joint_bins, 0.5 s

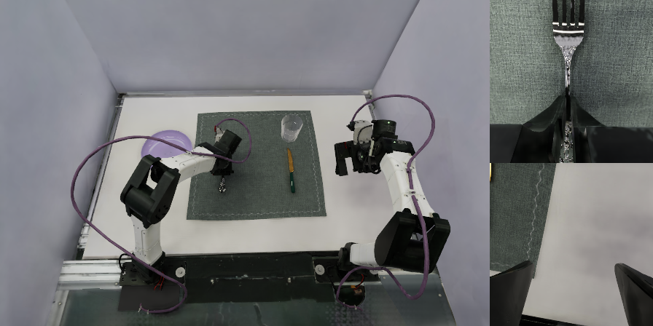R joints -12 79 64 -49 -11 -22, 302 -344 146, 47 10 -87, 20 -98 -1, 91. L joints -35 111 71 -27 -16 -32, 355 94 22, 47 0 -88, 1 -100 0, 7. Camera -156 27 953, 51 -2 -86, -2 -100 1

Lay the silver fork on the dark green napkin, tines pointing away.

128 128 128 128 128 128 254 128 128 128 129 128 128 0
